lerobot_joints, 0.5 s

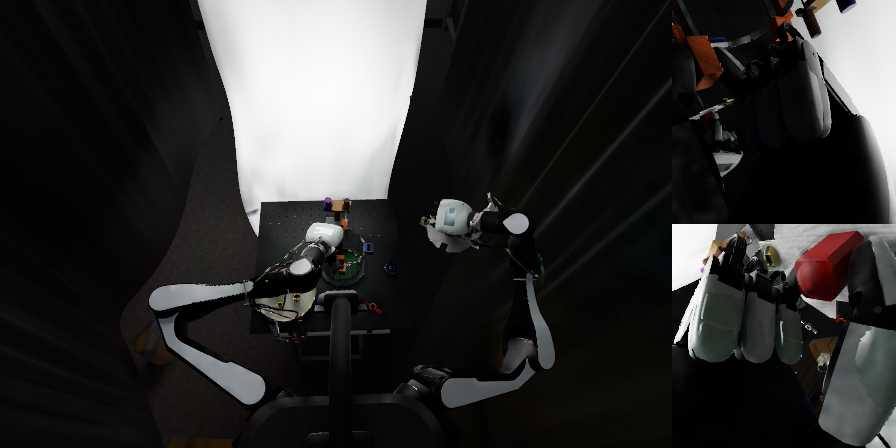R joints 34 -37 77 -154 78 27, 451 -340 216, -1 0 -100, -49 -87 1, 27, tips 40 97 68, 43 48 76, 23 76 1, 39 72 -12, 53 71 -25. L joints 0 -65 32 66 61 -26, 374 -1 191, -9 -67 -74, 99 -16 2, 13, tips 34 -91 73, 36 -56 80, 15 -76 10, 31 -76 -4, 44 -76 -15. Camera -127 35 1157, 54 -3 -84, -4 -100 1
{"right_j1.pos": 34.1, "right_j2.pos": -37.4, "right_j3.pos": 77.3, "right_j4.pos": -153.9, "right_j5.pos": 78.1, "right_j6.pos": 26.6, "right_grip.pos": 28, "right_thumb_x.pos": 39.8, "right_thumb_y.pos": 96.9, "right_thumb_z.pos": 68.2, "right_index_x.pos": 43.3, "right_index_y.pos": 47.5, "right_index_z.pos": 76.5, "right_middle_x.pos": 23.1, "right_middle_y.pos": 75.8, "right_middle_z.pos": 0.5, "right_ring_x.pos": 38.7, "right_ring_y.pos": 72.2, "right_ring_z.pos": -11.8, "right_little_x.pos": 53.3, "right_little_y.pos": 71.1, "right_little_z.pos": -24.9, "left_j1.pos": -0.3, "left_j2.pos": -65.1, "left_j3.pos": 32.1, "left_j4.pos": 66.1, "left_j5.pos": 60.8, "left_j6.pos": -26.0, "left_grip.pos": 13, "left_thumb_x.pos": 34.1, "left_thumb_y.pos": -90.8, "left_thumb_z.pos": 73.1, "left_index_x.pos": 35.9, "left_index_y.pos": -55.9, "left_index_z.pos": 80.1, "left_middle_x.pos": 14.8, "left_middle_y.pos": -76.5, "left_middle_z.pos": 9.9, "left_ring_x.pos": 30.5, "left_ring_y.pos": -76.3, "left_ring_z.pos": -3.8, "left_little_x.pos": 43.9, "left_little_y.pos": -76.4, "left_little_z.pos": -14.7}

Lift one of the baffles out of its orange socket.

{"right_j1.pos": 34.1, "right_j2.pos": -37.4, "right_j3.pos": 77.3, "right_j4.pos": -153.9, "right_j5.pos": 78.1, "right_j6.pos": 26.6, "right_grip.pos": 0, "right_thumb_x.pos": 39.9, "right_thumb_y.pos": 96.9, "right_thumb_z.pos": 68.2, "right_index_x.pos": 43.3, "right_index_y.pos": 47.5, "right_index_z.pos": 76.5, "right_middle_x.pos": 23.1, "right_middle_y.pos": 75.8, "right_middle_z.pos": 0.5, "right_ring_x.pos": 38.7, "right_ring_y.pos": 72.2, "right_ring_z.pos": -11.8, "right_little_x.pos": 53.3, "right_little_y.pos": 71.1, "right_little_z.pos": -24.9, "left_j1.pos": 2.7, "left_j2.pos": -64.9, "left_j3.pos": 32.4, "left_j4.pos": 68.6, "left_j5.pos": 59.1, "left_j6.pos": -28.2, "left_grip.pos": 0, "left_thumb_x.pos": 34.1, "left_thumb_y.pos": -90.9, "left_thumb_z.pos": 73.1, "left_index_x.pos": 35.9, "left_index_y.pos": -55.9, "left_index_z.pos": 80.1, "left_middle_x.pos": 14.8, "left_middle_y.pos": -76.5, "left_middle_z.pos": 9.9, "left_ring_x.pos": 30.5, "left_ring_y.pos": -76.3, "left_ring_z.pos": -3.7, "left_little_x.pos": 43.9, "left_little_y.pos": -76.4, "left_little_z.pos": -14.7}
